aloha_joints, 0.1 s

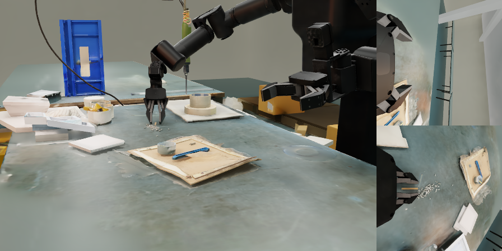R joints -62 -52 88 -67 -38 7 47, 512 -282 19, 18 55 -82, 95 -31 0, 28. L joints 27 22 23 -136 34 32 13, 429 400 201, 95 19 -25, 19 -98 1, 107. Camera 860 1074 346, -32 -91 -24, -94 33 0
[0.463, 0.380, 0.393, -2.365, 0.592, 0.564, 0.234, 1.00, -1.085, -0.915, 1.532, -1.163, -0.667, 0.117, 0.813, 0.26]

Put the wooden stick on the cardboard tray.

[0.463, 0.380, 0.393, -2.365, 0.592, 0.564, 0.234, 1.00, -1.083, -0.908, 1.532, -1.152, -0.666, 0.112, 0.814, 0.00]
